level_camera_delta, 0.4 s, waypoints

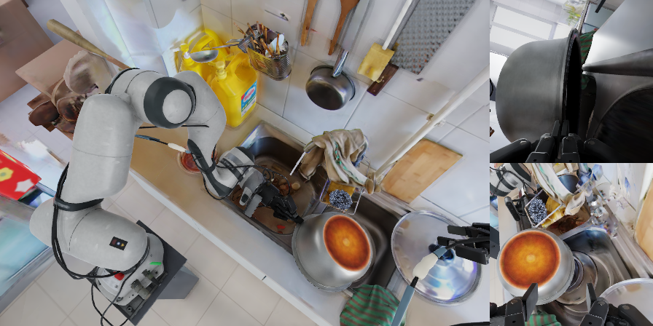R 509 685 140, -53 77 36, 80 31 51, 59. L 186 914 238, 75 7 -66, -25 95 -18, 6. Camera 958, 0 89 45, 100 0 0

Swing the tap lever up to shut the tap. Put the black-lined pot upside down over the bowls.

R500500500500500500501 L530515523507490500494
